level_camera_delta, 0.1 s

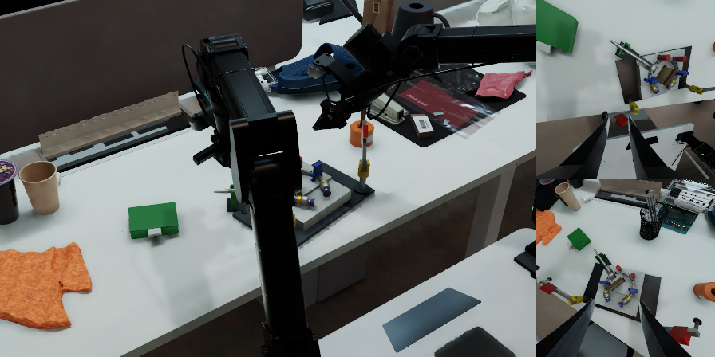R 108 720 1146, -62 75 23, 48 13 87, 59. L -49 739 1017, 13 98 15, 80 -19 57, 27. Camera 918, 0 60 80, 100 0 0

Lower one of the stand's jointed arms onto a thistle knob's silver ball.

R533492511499550485501 L512499488485450505501
